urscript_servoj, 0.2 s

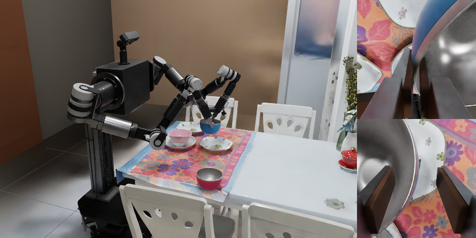R joints 159 -113 -106 -74 14 118 9, 527 -7 178, 34 28 -90, 50 -86 -8, 33. L joints -149 -115 112 -63 -43 132 -62, 500 109 154, -42 -22 -88, 10 -98 19, 4. Camera 940 -1681 836, -32 88 -34, 94 34 0
servoj([2.7806, -1.9653, -1.8512, -1.2917, 0.2444, 2.0592, 0.1560]) # right
rq_move(142) # right
servoj([-2.6007, -2.0065, 1.9462, -1.0929, -0.7446, 2.3041, -1.0794]) # left
rq_move(242) # left

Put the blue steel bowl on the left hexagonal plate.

servoj([2.8267, -1.9707, -1.8247, -1.3186, 0.2524, 2.1239, 0.1629]) # right
rq_move(255) # left
